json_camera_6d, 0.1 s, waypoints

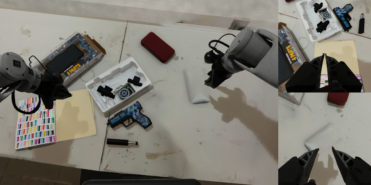R 273 -55 811, -15 27 95, 50 -81 31, 47. L -268 9 782, 40 27 88, 18 91 -36, 9. Camera 806, 0 -36 -93
{"right": {"position": [0.273, -0.055, 0.811], "rotation": [-0.854, -0.520, 0.012, 0.498, -0.811, 0.306], "gripper": 0.047}, "left": {"position": [-0.268, 0.009, 0.782], "rotation": [0.899, -0.305, -0.315, 0.184, 0.914, -0.360], "gripper": 0.009}}

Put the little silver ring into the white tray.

{"right": {"position": [0.274, -0.055, 0.811], "rotation": [-0.855, -0.519, 0.013, 0.498, -0.812, 0.306], "gripper": 0.047}, "left": {"position": [-0.205, -0.019, 0.797], "rotation": [0.899, -0.299, -0.321, 0.178, 0.917, -0.356], "gripper": 0.000}}
